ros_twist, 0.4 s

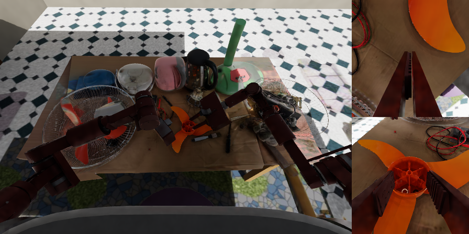R 504 -82 54, -20 77 -60, 97 26 0, 40. L 428 60 77, 7 -12 -99, -79 -61 2, 0. Base. Head 0 58. Camera 104 1 754, 53 0 -85, 0 -100 0

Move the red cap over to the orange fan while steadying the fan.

right_twist: {linear: {x: 0.000, y: 0.000, z: 0.000}, angular: {x: 0.00, y: 0.00, z: 0.00}}
right_gripper: {position: 0.039}
left_twist: {linear: {x: -0.013, y: 0.037, z: -0.020}, angular: {x: 0.08, y: 0.03, z: 0.01}}
left_gripper: {position: 0.015}
cmd_vel: {linear: {x: 0.000, y: 0.000}, angular: {z: 0.000}}
head: {pan: 0.00, tilt: 0.00}
